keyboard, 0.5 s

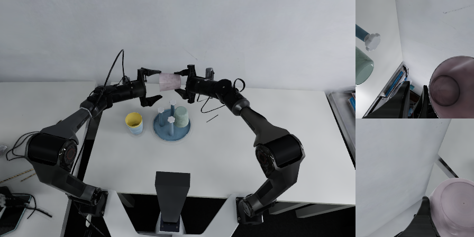R 14 622 556, -68 44 58, 4 82 -57, 60. L -65 629 547, 79 30 53, -2 -85 52, 95. Camera 900, 2 85 53, 100 -2 0

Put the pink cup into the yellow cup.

R> r1 x5 L> x19
